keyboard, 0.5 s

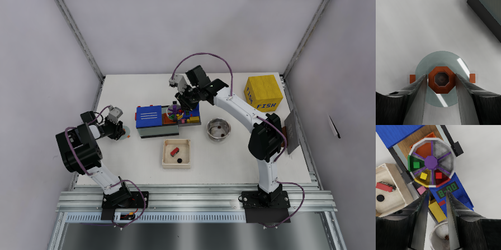R -33 768 558, -63 72 31, 43 -1 90, 23. L -370 940 530, 40 64 65, 85 1 -53, 38. Camera 966, -2 86 51, 100 2 0

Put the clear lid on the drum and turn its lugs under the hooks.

R> d125 r21 s49 i2 e23 j1 L> d7 r106 s9 k2 e1 l1 x38
